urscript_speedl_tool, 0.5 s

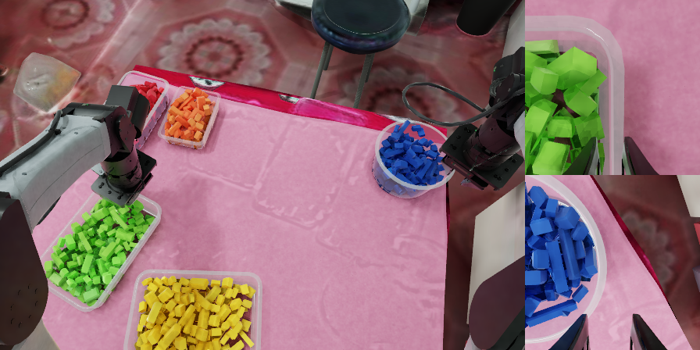R 341 568 290, 10 99 10, 71 0 -70, 28. L -254 654 293, -18 98 4, 46 5 89, 17. Camera 702, 0 89 45, 100 0 0

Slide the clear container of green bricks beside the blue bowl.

speedl(in_tool([-0.092, 0.042, -0.046, -0.04, -0.08, -0.07]), a=5) # right
rq_move(182) # right
speedl(in_tool([0.000, 0.000, 0.001, 0.00, 0.00, 0.00]), a=5) # left
rq_move(255) # left
